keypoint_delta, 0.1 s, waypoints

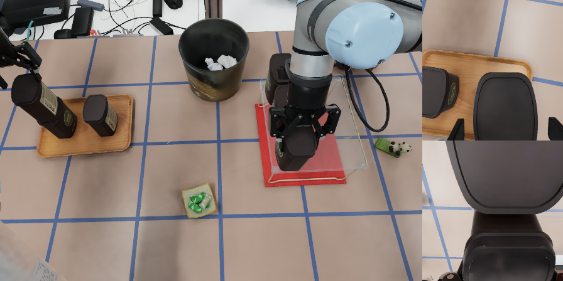R 175 564 243, 2 87 -49, 100 0 4, 71. L -521 572 440, 6 96 -26, -98 0 -21, 87. Camera 804, -3 91 42, 100 4 0

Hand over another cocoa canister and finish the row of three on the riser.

R500507503540500501460499498 L502520492495500502504501504
